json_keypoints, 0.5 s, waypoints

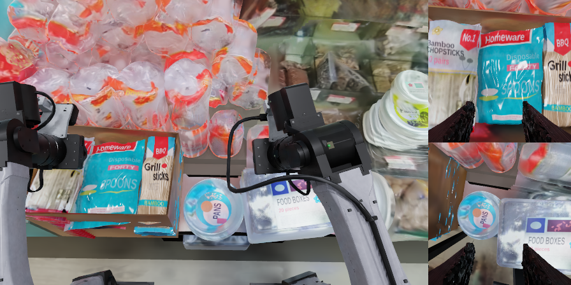R 266 -137 1024, 37 15 -92, 14 -99 -10, 45. L 275 280 1013, 40 0 -91, 0 -100 0, 45. Camera -8 -20 1587, 48 -1 -88, 1 -100 1
{"right": {"points": [221.6, -154.4, 1133.5, 261.7, -104.6, 1026.9, 270.6, -168.4, 1020.2]}, "left": {"points": [226.6, 279.4, 1122.6, 275.1, 247.4, 1012.7, 274.9, 312.4, 1012.9]}}

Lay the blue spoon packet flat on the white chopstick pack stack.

{"right": {"points": [236.2, -41.1, 1108.8, 272.9, 2.7, 1002.2, 275.4, -26.3, 995.4]}, "left": {"points": [232.0, 289.7, 1099.4, 275.4, 279.8, 987.0, 274.8, 310.5, 988.2]}}
